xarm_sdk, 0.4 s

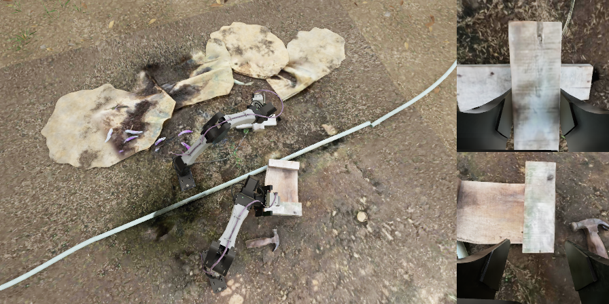R 360 -71 307, 75 -37 -55, -41 -91 5, 87. L 518 445 197, 24 61 -75, 96 -25 10, 60. Camera 121 -145 1512, 11 31 -94, 94 -34 0
right.set_servo_cartesian([359.8, -70.8, 307.2, 175.2, -56.7, -20.2])
right.set_gripper_position(850)
left.set_servo_cartesian([518.4, 445.3, 196.9, 172.2, -40.7, 80.4])
left.set_gripper_position(587)

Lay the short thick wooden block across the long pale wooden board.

right.set_servo_cartesian([358.5, -72.5, 306.1, 173.7, -56.5, -19.1])
left.set_servo_cartesian([511.7, 441.2, 163.2, 175.1, -40.9, 78.7])
left.set_gripper_position(188)
